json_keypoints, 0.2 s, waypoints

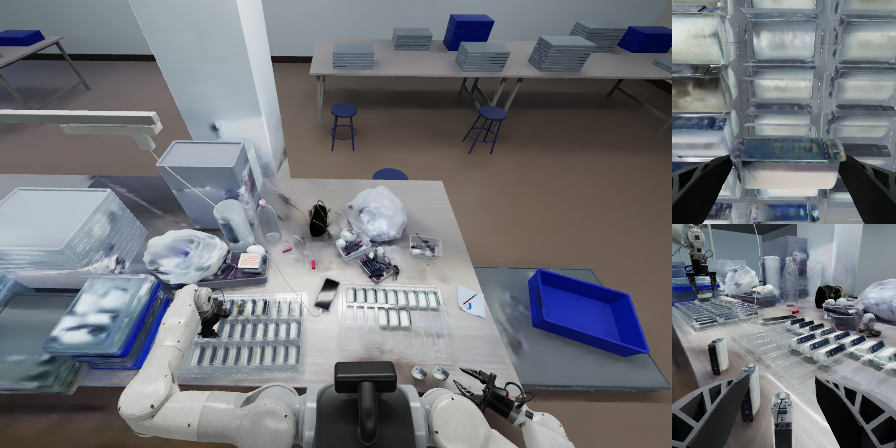R 147 -389 125, 60 78 -16, 79 -61 -3, 50. L 326 536 122, 1 1 -100, -100 -4 -1, 74. Camera -46 59 1202, 64 0 -76, 1 -100 0
{"right": {"points": [74.9, -482.6, 144.0, 119.2, -367.1, 125.7, 174.5, -410.0, 123.3]}, "left": {"points": [325.5, 534.9, 242.4, 279.5, 533.8, 122.1, 373.0, 537.5, 122.7]}}

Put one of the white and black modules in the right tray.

{"right": {"points": [74.8, -482.7, 143.8, 119.0, -367.1, 125.6, 174.6, -410.1, 123.3]}, "left": {"points": [325.2, 535.0, 242.2, 285.8, 533.9, 122.0, 366.1, 537.1, 122.5]}}
